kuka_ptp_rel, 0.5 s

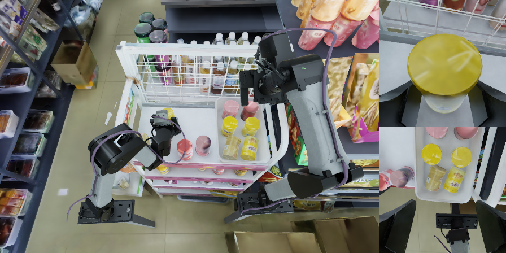R joints 14 86 111 -87 6 12, 275 -252 324, 47 1 -88, 0 -100 -1, 87. L joints -46 121 38 73 -41 -17, 380 58 53, 99 -9 -14, -6 -98 17, 60. Camera -101 -22 896, 46 -1 -89, -5 -100 -1

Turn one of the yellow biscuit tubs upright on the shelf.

L: PTP_REL {A1 0.04, A2 2.12, A3 -0.28, A4 -0.94, A5 2.44, A6 5.11}
L: GRIP(50.2)
